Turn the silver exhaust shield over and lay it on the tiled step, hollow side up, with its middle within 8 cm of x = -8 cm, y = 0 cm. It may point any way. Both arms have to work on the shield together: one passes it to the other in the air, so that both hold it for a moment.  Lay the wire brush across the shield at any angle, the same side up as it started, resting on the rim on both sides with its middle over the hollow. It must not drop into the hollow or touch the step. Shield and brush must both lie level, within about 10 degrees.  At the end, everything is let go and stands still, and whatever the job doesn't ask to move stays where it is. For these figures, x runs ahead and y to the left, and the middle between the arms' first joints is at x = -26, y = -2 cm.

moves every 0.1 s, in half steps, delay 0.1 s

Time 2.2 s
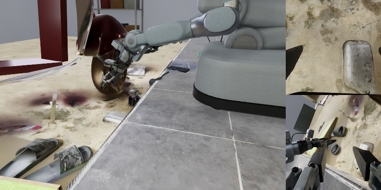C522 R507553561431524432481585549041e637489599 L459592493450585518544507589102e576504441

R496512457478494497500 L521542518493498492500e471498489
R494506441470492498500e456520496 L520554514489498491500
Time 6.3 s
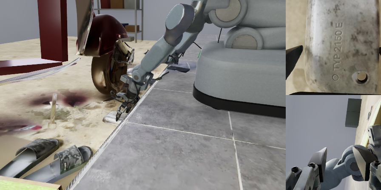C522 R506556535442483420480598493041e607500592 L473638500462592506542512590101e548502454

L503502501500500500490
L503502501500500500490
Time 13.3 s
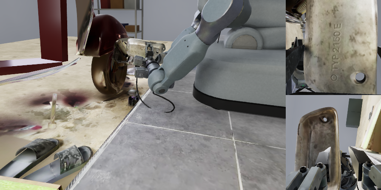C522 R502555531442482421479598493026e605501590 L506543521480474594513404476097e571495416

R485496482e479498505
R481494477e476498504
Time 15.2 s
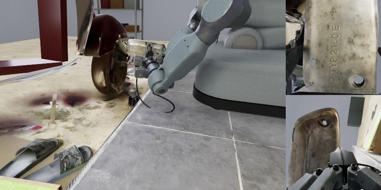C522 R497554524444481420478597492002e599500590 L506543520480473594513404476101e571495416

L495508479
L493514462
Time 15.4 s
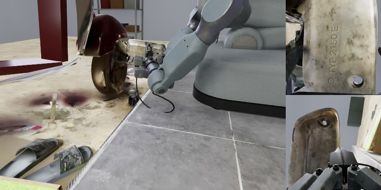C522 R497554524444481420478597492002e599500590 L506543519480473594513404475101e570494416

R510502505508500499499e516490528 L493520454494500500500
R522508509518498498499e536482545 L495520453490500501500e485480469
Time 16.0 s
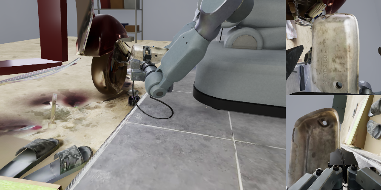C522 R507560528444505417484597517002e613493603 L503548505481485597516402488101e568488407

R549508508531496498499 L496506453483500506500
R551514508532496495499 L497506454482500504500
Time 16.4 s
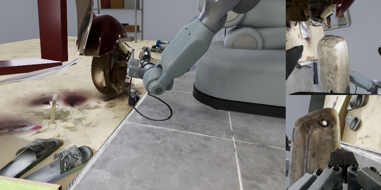C522 R517565531446528420487590541002e624486611 L502549495481496598521402500101e568481398

R546524505533496497499 L497504454482500504500
R544526506532496495499 L497502454485500505500
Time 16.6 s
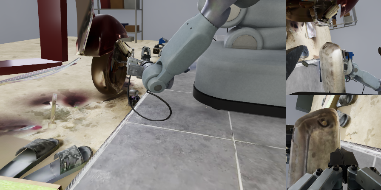C522 R522569533448539424488584553002e628482614 L501550490481503598522403507101e568477395

R540532505532496495499 L499502454485500505500
R537536502532496495499 L498504452482500504500
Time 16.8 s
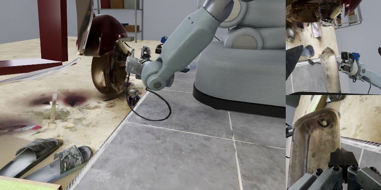C522 R526573535450550430489577563002e630480616 L500550485481508598525404512101e568474391

R532540500532498495499 L498502456482500504500
R525538500528498497499 L498500463483500506500
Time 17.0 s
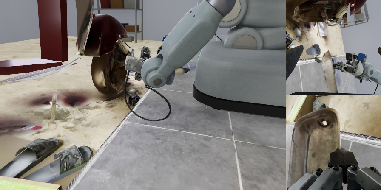C522 R529578536451560437490568572002e631479616 L500550481480514597526405519101e569469388

R518522496516498497499 L501500478491502503500
R509520495512498498499 L504500486492502501500
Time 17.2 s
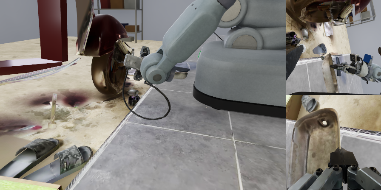C522 R532581536452565441490563577002e632479616 L499550478480518596528407523101e568467386

R505526496516498499499e504514482 L504502486490500501500
R506526494514498497499e504514482 L501500485492500503500
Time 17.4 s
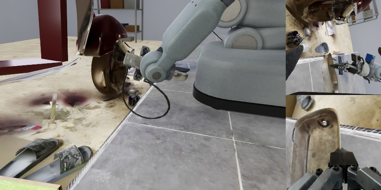C522 R532584536453569445490558581002e632480614 L499550476480521596529408526101e568465385

R504516494509500497499 L502500489494500502500
R500510500506500500499 L502502493
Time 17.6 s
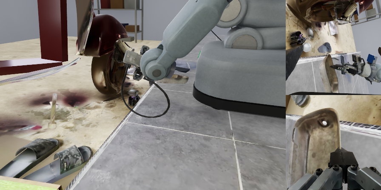C522 R533586536454572448491555583002e632481613 L499550475480523595529409528101e568463384

R501508496504498501499 L502500493496500501500
R501512496506500498499 L502502493494500502500
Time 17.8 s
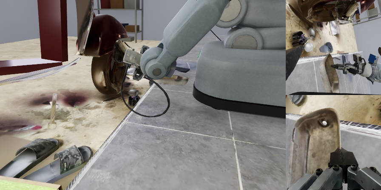C522 R533587536454572449490553584002e632482612 L499550475480524595530409529101e568462383

R499514498508500497499 L501500491
R497512497506498500499 L501500491496500499500
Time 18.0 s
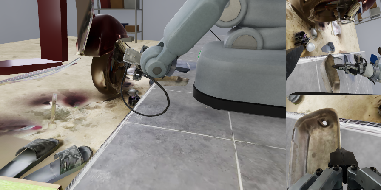C522 R533589536455574451491551586002e632482612 L499550474480525595531410531101e568461383

R497512499506498500499 L501502491494500500500
R499506498 L502500495
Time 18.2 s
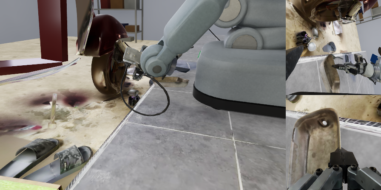C522 R534590536455576452490549587002e632483611 L499551473479528594531411533101e568460382

hold
R497498497
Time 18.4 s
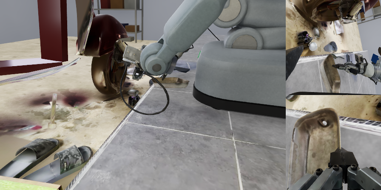C522 R534591536455576453490548587002e632483611 L499550473480528594531411533101e568459382

R497498497
R497498497
R497498497
R497498497
hold
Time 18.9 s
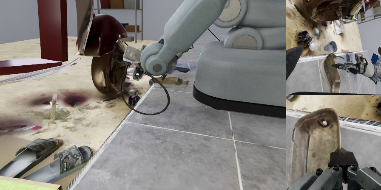C522 R533590536455576453490549587002e632483611 L499551473480528594531411533101e568459382

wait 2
R498504501
R500510500
R500514500
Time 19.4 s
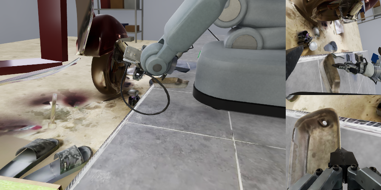C522 R533591536455576453490548587002e631484611 L499551473480528594531411533101e568459382

R500514500
R500514500
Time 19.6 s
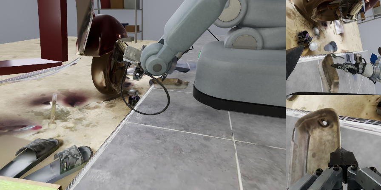C522 R533593536456576453490548587002e631484610 L499551473480528594531411533101e568459382

R501514502
R501514502
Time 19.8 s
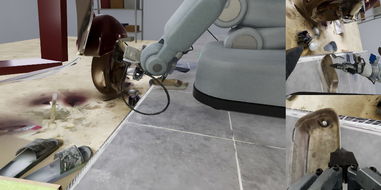C522 R533594536455576452490549587002e630485609 L499551473480528594531411533101e568459382

R501514502
R500500500
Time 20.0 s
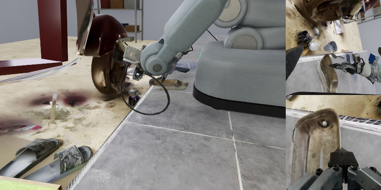C522 R532594535455575452490549586002e630485609 L499551473480528594531411533101e568459382

R500500500500500500499
hold
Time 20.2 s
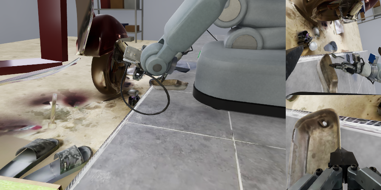C522 R532594535455575452490549587002e630485609 L499551473480528594531411533101e568459382

hold
hold
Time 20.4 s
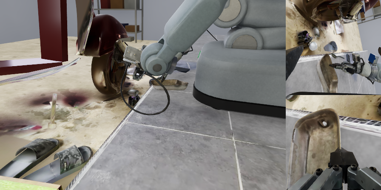C522 R532594535455575452490549587002e630485609 L499551473480528594531411533101e568459382

R501500502500500500528
R503500503500500500528
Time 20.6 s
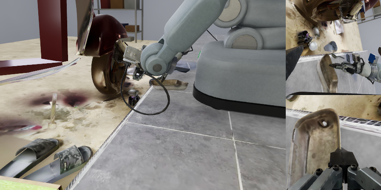C522 R532594535455575452490549586007e630485609 L499551473480528594531411533101e568459382

R504498505500500500521
R504496505500500500506
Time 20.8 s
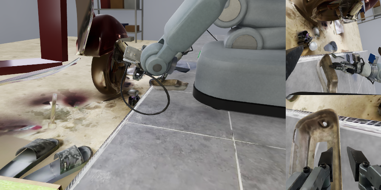C522 R532594535455575452489549586027e630485609 L499551473480528594531411533101e568459382

R509486508503494501500
R513478513505490502500
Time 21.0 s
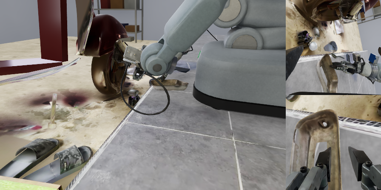C522 R533592536455575452488549587028e630484611 L499551473480528594531411533101e568459382

R515466525510480505513
R517458530513470508513
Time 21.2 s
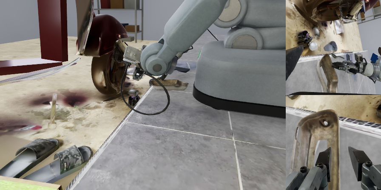C522 R535590538457576451481546587032e630481614 L499551473480528594531411533101e568459382

R510458541514468510509
R507462546514468510500
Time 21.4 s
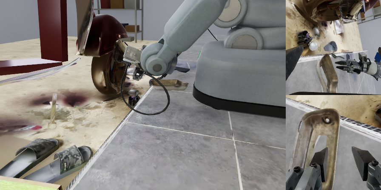C522 R536585542460577450469540586040e629477619 L499551473480528594531411533101e568459382

R505470553514468510500
R504476556514468510500
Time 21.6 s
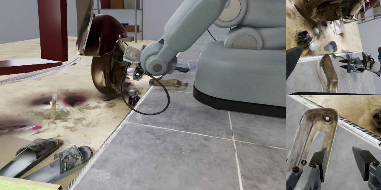C522 R536582547463578449458535584040e628472624 L499551473480528594531411533101e568459382

R501484559516468509500
R499486559516468509500
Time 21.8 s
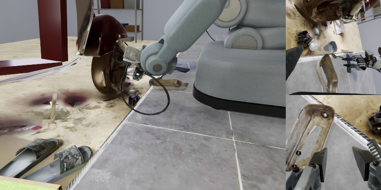C522 R537580552467580449447528580040e626468628 L499551473480528594531411533101e568459382

R497490560515470512500
R496494563515470512500
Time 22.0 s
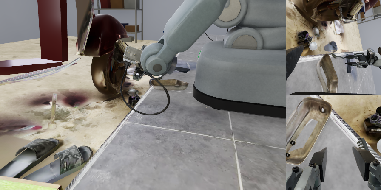C522 R537578558469581450436522574040e624464631 L499551473480528594531411533101e568459382

R499500566515470507500
R495500565515470507500
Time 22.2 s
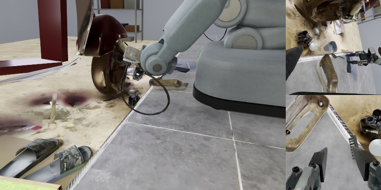C522 R537578562471582450430517569040e623462633 L499551473480528594531411533101e568459382

R493500542510482505500
R495502535508486506500
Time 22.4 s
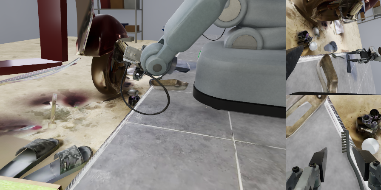C522 R536578569474584452422512562040e621460635 L499551473480528594531411533101e568459382

R501502534508482506500
R499504540508484506500
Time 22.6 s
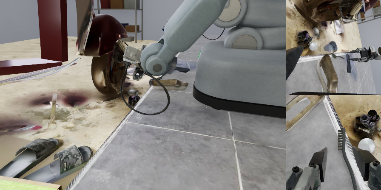C522 R536578572476584452418508556040e620459635 L499551473480528594531411533101e568459382

R495502529506490504500
R500504523507492502500
